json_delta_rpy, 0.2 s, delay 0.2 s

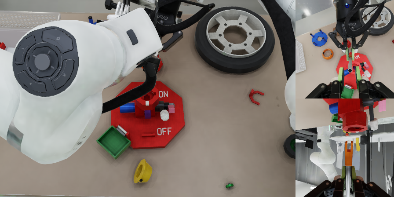R 429 12 221, -86 30 -42, -33 -94 0, 10. L 376 32 314, 59 -20 -78, -32 -95 -1, 23. Camera -13 -8 861, 47 2 -88, 2 -100 -1

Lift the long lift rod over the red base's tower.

{"right": {"grip": 0.00}, "left": {"position": {"x": 2.9, "y": -0.8, "z": -3.7}, "grip": 0.28}}
